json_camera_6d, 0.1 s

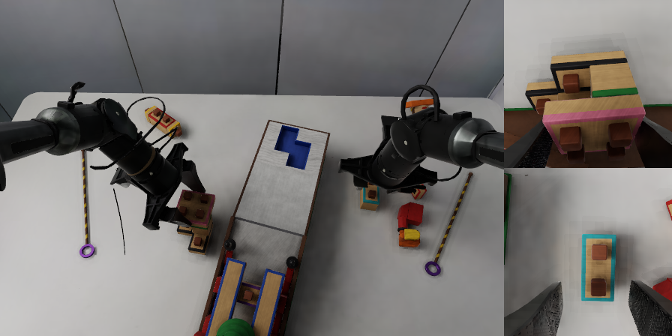R 238 32 710, 3 36 93, 99 14 -9, 51. L -112 68 672, 47 58 67, 18 -80 57, 63. Camera 665, 0 -58 -81
{"right": {"position": [0.238, 0.032, 0.710], "rotation": [0.163, -0.923, 0.348, 0.986, 0.140, -0.091], "gripper": 0.051}, "left": {"position": [-0.112, 0.068, 0.672], "rotation": [-0.865, 0.142, 0.482, 0.185, -0.802, 0.567], "gripper": 0.063}}

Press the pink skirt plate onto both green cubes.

{"right": {"position": [0.240, 0.031, 0.712], "rotation": [0.171, -0.921, 0.350, 0.984, 0.145, -0.101], "gripper": 0.050}, "left": {"position": [-0.111, 0.070, 0.672], "rotation": [-0.862, 0.155, 0.482, 0.177, -0.799, 0.575], "gripper": 0.050}}
